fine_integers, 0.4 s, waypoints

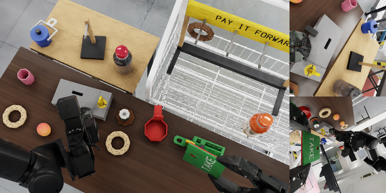R 306 -31 240, 11 99 -13, 41 7 91, 72. L 336 359 50, 52 41 -75, 60 -80 -2, 0. Camera 190 89 985, 27 12 -96, 40 -92 0
30606,-3137,24042,-5797,-21423,-19327,7208,33618,35854,4964,-25918,-8635,-9762,0

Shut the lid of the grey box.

30604,-3133,24049,-5804,-21419,-19326,5834,34205,35938,7152,-28284,-3366,-11160,1280
